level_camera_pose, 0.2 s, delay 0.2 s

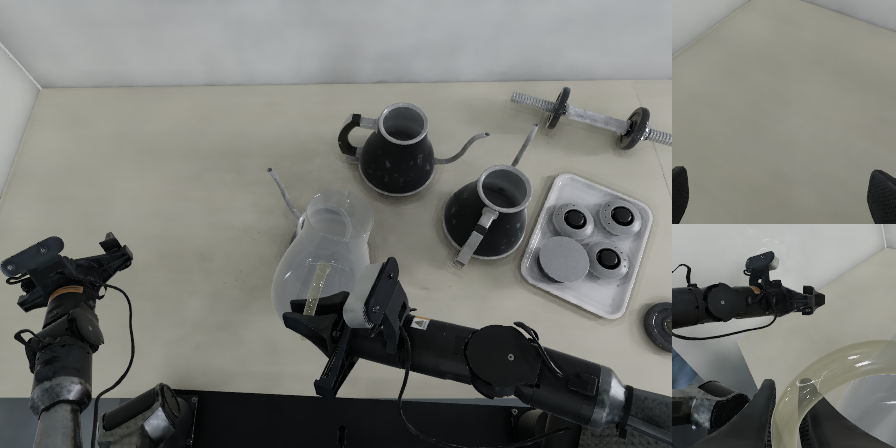R -61 534 116, -92 28 27, 37 42 83, 13. L -435 689 249, -39 57 72, 88 0 48, 98. Camera 869, -3 92 40, 100 3 0
R485634279408528527537542583013 L391672312461557572588500548098

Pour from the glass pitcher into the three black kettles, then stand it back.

R478639284406532512532568566000 L391672312461557572588500548099
